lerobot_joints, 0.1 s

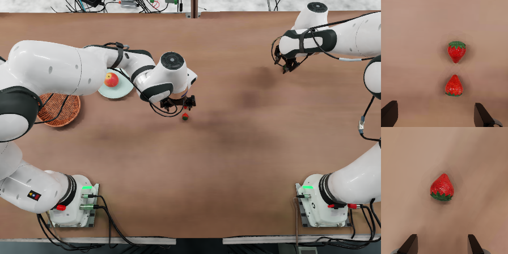R joints 9 25 0 -117 2 141 67, 587 -426 62, -2 0 -100, -85 -52 2, 60. L joints -26 19 -28 -124 15 140 -66, 344 75 101, 2 -1 -100, 4 -100 1, 89. Camera -81 16 1024, 35 1 -94, 0 -100 -1
{"right_j1.pos": 9.1, "right_j2.pos": 25.0, "right_j3.pos": 0.0, "right_j4.pos": -116.5, "right_j5.pos": 1.8, "right_j6.pos": 141.2, "right_j7.pos": 67.4, "right_grip.pos": 68, "left_j1.pos": -25.5, "left_j2.pos": 18.9, "left_j3.pos": -27.6, "left_j4.pos": -123.5, "left_j5.pos": 14.6, "left_j6.pos": 140.0, "left_j7.pos": -66.5, "left_grip.pos": 99}

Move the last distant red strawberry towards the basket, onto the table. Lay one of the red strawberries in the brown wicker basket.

{"right_j1.pos": 8.3, "right_j2.pos": 26.3, "right_j3.pos": -1.4, "right_j4.pos": -114.6, "right_j5.pos": 2.2, "right_j6.pos": 141.7, "right_j7.pos": 69.6, "right_grip.pos": 67, "left_j1.pos": -27.3, "left_j2.pos": 24.1, "left_j3.pos": -27.0, "left_j4.pos": -119.1, "left_j5.pos": 16.4, "left_j6.pos": 139.7, "left_j7.pos": -68.4, "left_grip.pos": 100}
